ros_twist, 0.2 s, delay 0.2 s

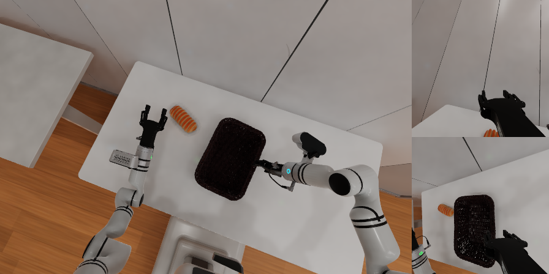R 424 -71 135, 6 37 -93, -9 -92 -37, 48. L 481 362 182, 98 8 19, 4 -98 21, 62. Camera 286 100 889, 22 8 -97, 34 -94 0

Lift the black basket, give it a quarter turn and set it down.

right_twist: {linear: {x: 0.001, y: 0.054, z: -0.130}, angular: {x: -0.01, y: 0.03, z: 0.00}}
right_gripper: {position: 0.040}
left_twist: {linear: {x: 0.000, y: 0.000, z: 0.000}, angular: {x: 0.00, y: 0.00, z: 0.00}}
left_gripper: {position: 0.062}
